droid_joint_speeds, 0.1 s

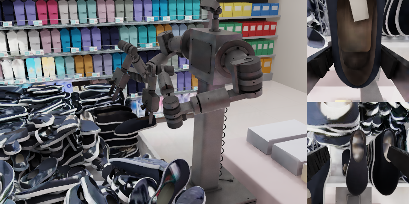R joints 161 -104 -106 -62 -13 114 29, 569 -60 462, 46 0 -89, 0 -100 0, 91. L joints 15 84 -7 -93 -71 105 -102, 397 102 350, 11 -1 -99, 1 -100 1, 56. Camera 943 1675 1068, -32 -88 -34, -94 34 0

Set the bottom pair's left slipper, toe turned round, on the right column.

[0.00, 0.00, 0.00, 0.00, 0.00, 0.00, 0.00, 0.06, -0.33, 0.15, 0.05, -0.17, -0.20, 0.18, -0.34, 0.84]
